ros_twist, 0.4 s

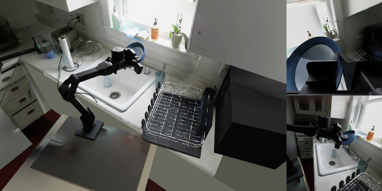R 361 -251 363, 83 -53 -16, -55 -80 -23, 1. Camera -546 -543 1000, 67 20 -71, 29 -96 0

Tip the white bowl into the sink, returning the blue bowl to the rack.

twist: {linear: {x: 0.119, y: -0.008, z: -0.123}, angular: {x: -0.31, y: 0.27, z: 0.17}}
gripper: {position: 0.000}
